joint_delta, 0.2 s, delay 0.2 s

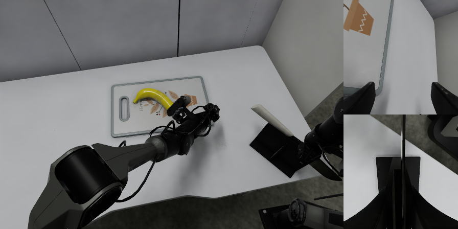R joints -30 77 -36 -3 54 117, 161 -396 96, -7 -5 -100, -56 83 0, 20. L joints -54 127 -77 -30 -15 -40, 346 -157 80, 58 -64 -50, 5 -58 81, 67. Camera 14 22 700, 49 -9 -87, -17 -98 0

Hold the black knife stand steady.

R500500500500500500480 L383561477398277448501
